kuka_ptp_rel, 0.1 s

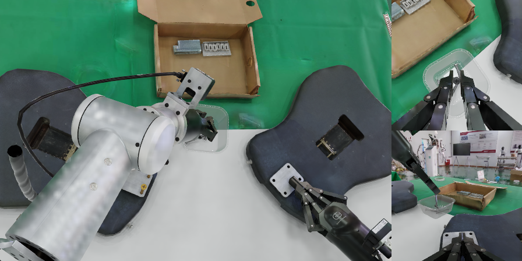R joints 4 14 -72 38 122 -67 -54, 325 -189 62, 80 50 -34, 54 -84 0, 0. L joints -44 -23 136 -72 -53 45 -74, 467 7 85, 37 -48 -80, -66 -74 14, 11. Camera 136 198 885, 35 -19 -92, -8 -98 18

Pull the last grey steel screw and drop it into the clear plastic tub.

L: GRIP(0.0)
